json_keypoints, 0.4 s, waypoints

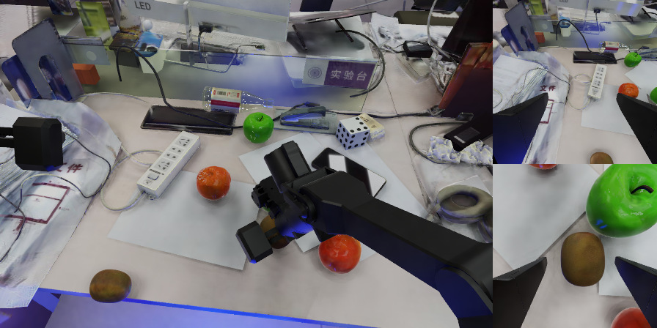R 380 -70 45, 31 22 -92, 59 -80 1, 86. L 358 302 289, 78 -1 -63, -1 -100 1, 86. Camera 67 -37 600, 65 6 -75, 10 -100 0
{"right": {"points": [342.5, -95.7, 156.2, 348.9, -27.1, 44.7, 411.7, -112.0, 46.1]}, "left": {"points": [265.1, 303.5, 364.6, 358.0, 249.4, 289.4, 358.7, 355.4, 288.7]}}

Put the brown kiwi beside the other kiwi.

{"right": {"points": [349.0, -91.1, 135.8, 355.8, -22.5, 24.3, 418.5, -107.5, 25.8]}, "left": {"points": [265.1, 303.3, 364.5, 358.0, 249.2, 289.4, 358.7, 355.2, 288.7]}}
